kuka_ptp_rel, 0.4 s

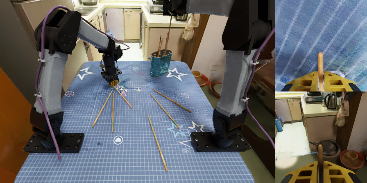R joints 21 108 103 -7 32 7, 555 -189 374, 96 -20 -18, -20 -98 -1, 3. L joints -24 123 86 -52 1 -57, 365 144 13, 1 -2 -100, 54 -84 2, 3. Camera -237 4 478, 76 -1 -66, -1 -100 0

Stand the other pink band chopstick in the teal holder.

R: PTP_REL {A1 0.67, A2 -0.38, A3 -12.38, A4 11.59, A5 0.55, A6 -0.33}
R: GRIP(0.0)
L: PTP_REL {A1 -0.43, A2 -2.06, A3 0.80, A4 -1.62, A5 -0.65, A6 0.19}
L: GRIP(0.0)
